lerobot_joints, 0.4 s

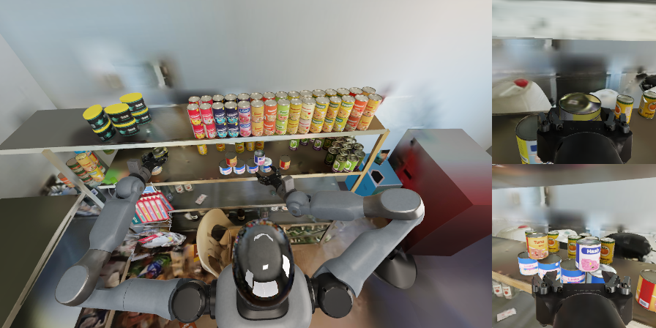R joints -113 -42 73 124 109 17 36, 585 -63 84, 88 41 -24, 43 -90 0, 82. L joints 132 7 -110 -91 -93 23 -2, 678 467 154, 96 -12 -27, -13 -99 0, 71. Camera -127 27 923, 67 0 -74, -4 -100 -3
{"right_j1.pos": -112.6, "right_j2.pos": -42.2, "right_j3.pos": 73.3, "right_j4.pos": 124.4, "right_j5.pos": 109.3, "right_j6.pos": 16.7, "right_j7.pos": 35.9, "right_grip.pos": 79, "left_j1.pos": 131.8, "left_j2.pos": 7.1, "left_j3.pos": -110.5, "left_j4.pos": -91.3, "left_j5.pos": -93.2, "left_j6.pos": 22.6, "left_j7.pos": -1.6, "left_grip.pos": 69}

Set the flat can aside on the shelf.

{"right_j1.pos": -109.8, "right_j2.pos": -25.5, "right_j3.pos": 66.3, "right_j4.pos": 122.1, "right_j5.pos": 101.2, "right_j6.pos": 9.9, "right_j7.pos": 26.7, "right_grip.pos": 80, "left_j1.pos": 137.2, "left_j2.pos": 8.7, "left_j3.pos": -106.6, "left_j4.pos": -101.0, "left_j5.pos": -92.6, "left_j6.pos": 12.6, "left_j7.pos": -4.0, "left_grip.pos": 58}
